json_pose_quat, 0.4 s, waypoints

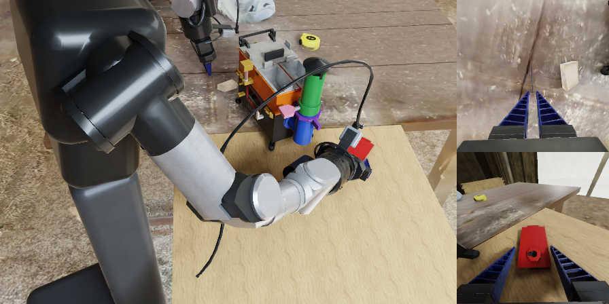R 571 -138 18, 83 43 -36, 44 -90 -7, 76. L 386 366 23, 23 -3 -97, -13 -99 0, 17. Camera -108 -718 895, 32 61 -73, 89 -46 0
{"right": {"position": [0.571, -0.138, 0.018], "rotation": [0.156, -0.808, -0.167, -0.544], "gripper": 0.076}, "left": {"position": [0.386, 0.366, 0.023], "rotation": [0.008, 0.991, -0.067, 0.116], "gripper": 0.017}}

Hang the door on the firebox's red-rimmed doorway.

{"right": {"position": [0.579, -0.136, 0.014], "rotation": [0.156, -0.810, -0.163, -0.541]}, "left": {"position": [0.387, 0.365, 0.017], "rotation": [0.009, 0.991, -0.066, 0.117], "gripper": 0.016}}
